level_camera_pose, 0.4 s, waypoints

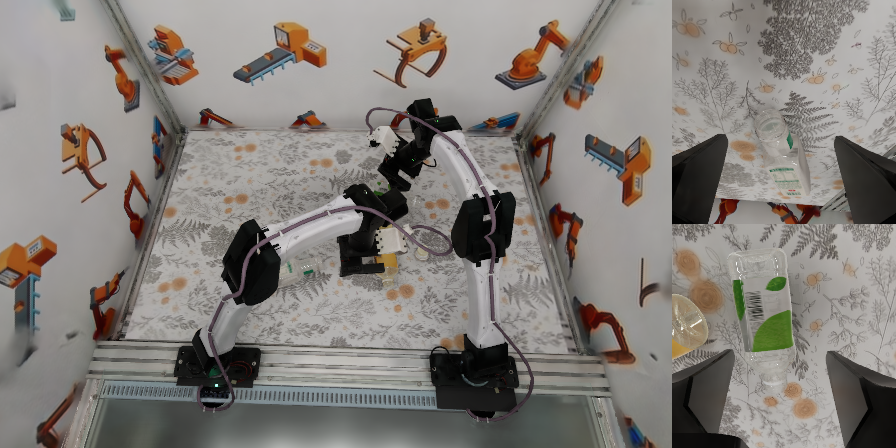R 166 835 621, -44 87 22, 39 -4 92, 77. L 11 848 384, -3 100 4, 9 5 -99, 89. Camera 942, -1 87 49, 100 1 0
R541709405456587522539496592077 L503712346497600504509505401089

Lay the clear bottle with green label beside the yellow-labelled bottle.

R537713405453587513530502595077 L496708345510599504572496431090
